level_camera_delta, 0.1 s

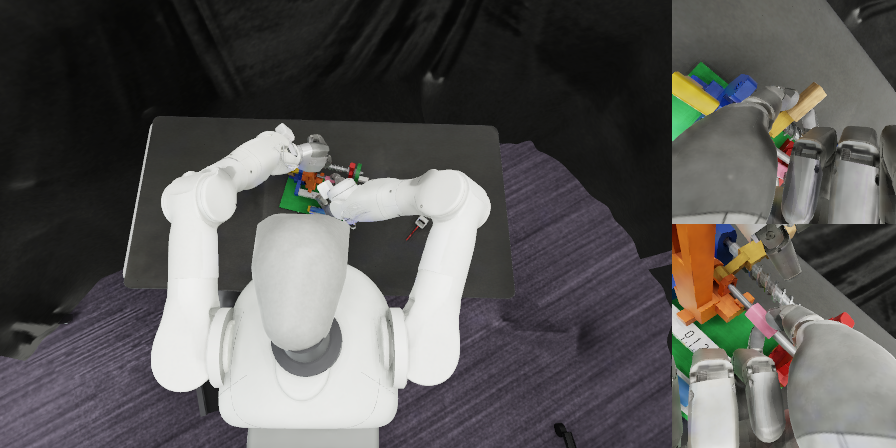R 4 1157 502, -36 35 86, 12 -90 41, 11, tips -35 -89 192, -34 -106 192, -17 -77 100, 3 -78 93, 23 -84 83. L -38 1137 584, 15 69 71, 98 -1 -19, 12, tips -41 84 194, -40 105 194, -20 75 101, 1 77 96, 18 80 85. Camera 1240, 1 95 30, 100 -1 0

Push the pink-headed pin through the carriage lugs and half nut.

R500502500500500500489t500500500i500500500 L500500500500500500488t500499500i500499500r500500500l500500500
